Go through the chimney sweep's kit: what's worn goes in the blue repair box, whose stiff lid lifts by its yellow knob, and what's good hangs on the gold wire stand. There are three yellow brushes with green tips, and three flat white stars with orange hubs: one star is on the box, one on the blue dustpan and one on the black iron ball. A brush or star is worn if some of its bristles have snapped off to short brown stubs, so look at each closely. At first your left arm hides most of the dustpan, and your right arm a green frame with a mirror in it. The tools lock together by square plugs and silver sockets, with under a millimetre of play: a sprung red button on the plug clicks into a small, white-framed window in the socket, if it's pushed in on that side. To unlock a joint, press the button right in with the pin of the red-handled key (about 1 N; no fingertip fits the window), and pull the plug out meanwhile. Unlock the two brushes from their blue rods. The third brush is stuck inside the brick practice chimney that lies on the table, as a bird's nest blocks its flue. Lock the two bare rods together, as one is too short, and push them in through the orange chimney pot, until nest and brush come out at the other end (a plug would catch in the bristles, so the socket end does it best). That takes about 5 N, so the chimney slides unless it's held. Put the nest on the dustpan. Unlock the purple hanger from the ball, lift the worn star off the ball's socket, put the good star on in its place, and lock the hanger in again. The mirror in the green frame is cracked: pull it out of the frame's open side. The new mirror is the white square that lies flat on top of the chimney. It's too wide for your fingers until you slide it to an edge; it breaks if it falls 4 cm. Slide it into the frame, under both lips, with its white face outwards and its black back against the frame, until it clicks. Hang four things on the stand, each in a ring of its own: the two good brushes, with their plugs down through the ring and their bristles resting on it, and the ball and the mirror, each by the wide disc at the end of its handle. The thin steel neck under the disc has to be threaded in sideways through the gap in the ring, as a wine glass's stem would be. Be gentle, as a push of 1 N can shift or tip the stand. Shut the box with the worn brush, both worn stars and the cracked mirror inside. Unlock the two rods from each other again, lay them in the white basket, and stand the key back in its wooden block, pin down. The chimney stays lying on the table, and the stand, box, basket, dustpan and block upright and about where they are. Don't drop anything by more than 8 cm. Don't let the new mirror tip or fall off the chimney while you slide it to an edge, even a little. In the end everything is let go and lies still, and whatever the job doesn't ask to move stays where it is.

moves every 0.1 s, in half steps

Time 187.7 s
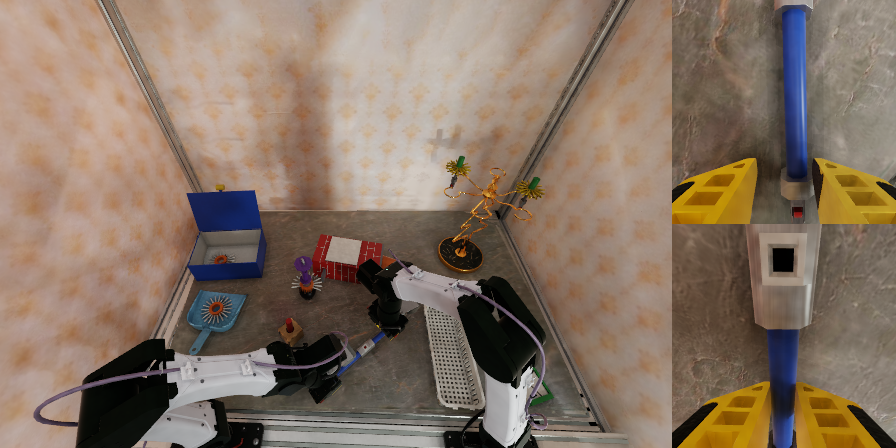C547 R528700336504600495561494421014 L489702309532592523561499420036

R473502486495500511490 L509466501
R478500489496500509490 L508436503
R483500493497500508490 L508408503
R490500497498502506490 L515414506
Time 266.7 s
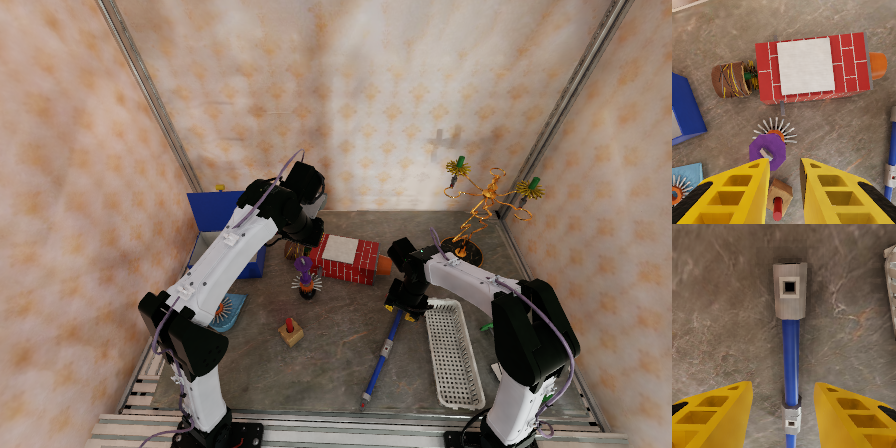C547 R538692346488599500587511452040 L478638370515588545594502465020

L462480440508552540500
L460498439508552540506
L461514442505550541506
L464524447505550541505
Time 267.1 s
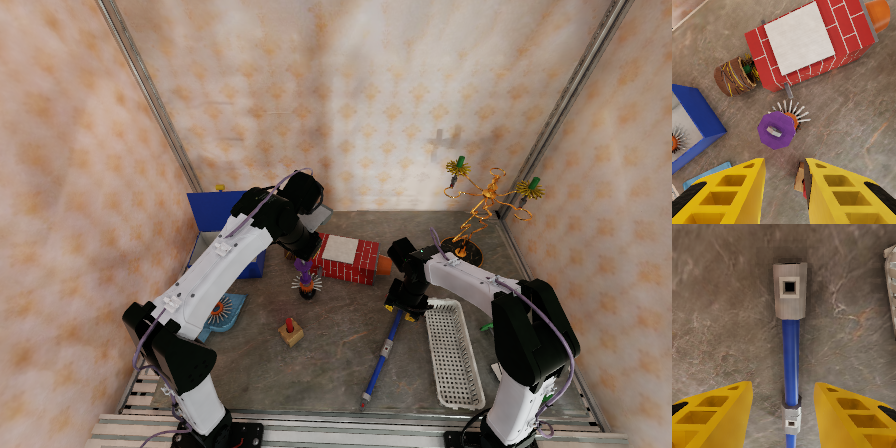C547 R538692346488599500587511452040 L475640363511590542581516444025

L472520457509552539500
L474518461510552537500
L473514463511552535500
L474514464512552534500
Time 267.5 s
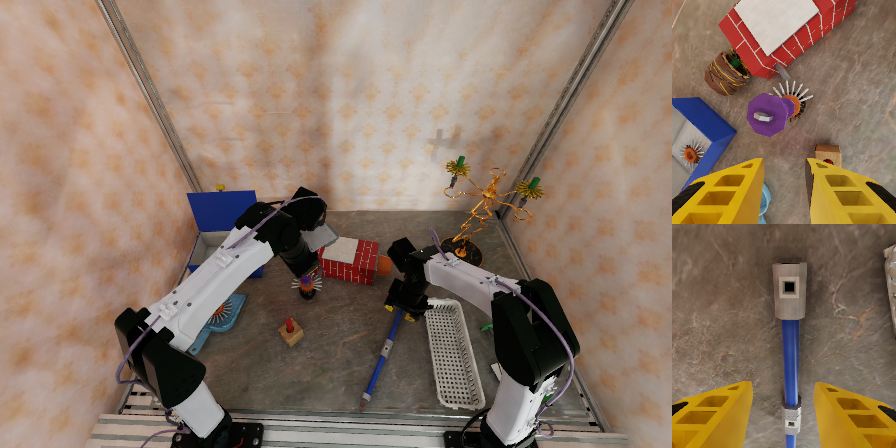C547 R538692346488599500587511452040 L474646357507592539561527426026

L473514463512552534500
L474516464512552534505
L473516466511552533505
L473518466511552533505
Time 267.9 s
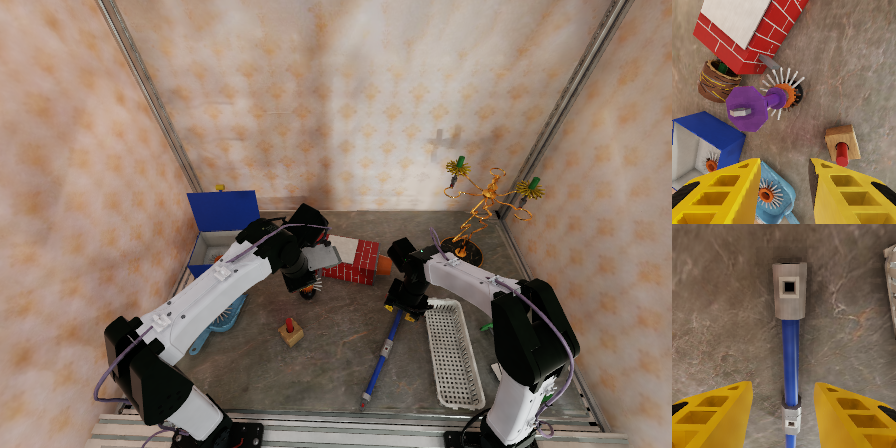C547 R538692346488599500587511452040 L473652352504592539537535414031

L473518466510552534500
L474520464510554534500
L474520464508554533500
L473522466508552533500
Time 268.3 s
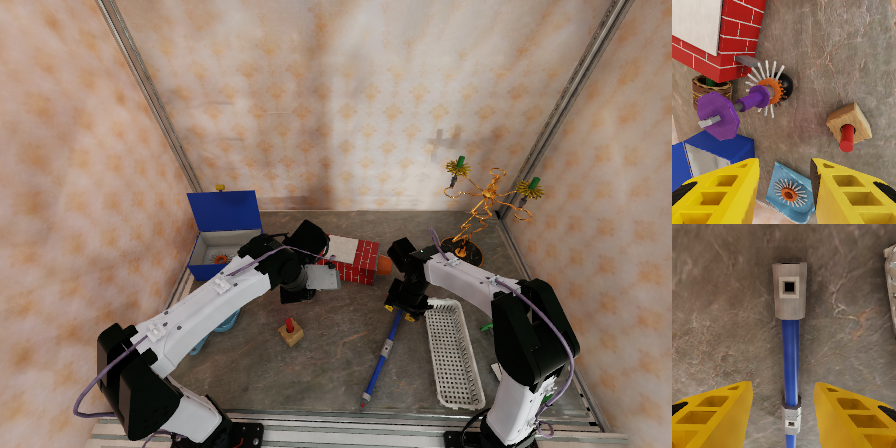C547 R538692346488599500587511452040 L472657347501592539509539408033

L473520466508552533500
L473522466507552535505
L472522464507552535505
L472524464505552534505
